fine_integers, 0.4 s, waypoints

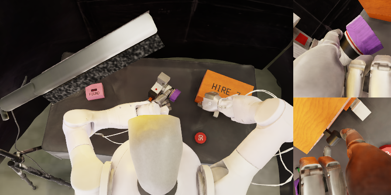R 410 -285 99, 36 -19 -91, -40 -92 4, 40, tips -41 -78 198, -38 -125 197, -18 -80 97, 2 -80 89, 20 -86 80. L 462 -84 118, 61 -79 -2, 1 3 -100, 53, tips -45 73 198, -44 139 199, -16 78 99, 5 79 94, 23 83 83. Camera 9 25 1272, 34 2 -94, 3 -100 -1
41009,-28465,9893,29009,-5886,6050,3983,-4097,-7841,19836,-3793,-12528,19732,-1775,-7961,9689,161,-8007,8876,2032,-8604,7984,46231,-8439,11780,-6105,18560,-18127,5331,-4527,7262,19848,-4373,13901,19933,-1634,7784,9905,465,7939,9406,2254,8347,8320

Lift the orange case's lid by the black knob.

41216,-28658,8893,29010,-5768,6061,1720,-3709,-8684,19540,-3508,-11588,19498,-1774,-7961,9689,162,-8007,8877,2032,-8605,7984,47464,-9398,11780,-6093,18577,-18144,4114,-4552,7202,19853,-4374,13901,19934,-1633,7782,9908,464,7940,9405,2253,8348,8320
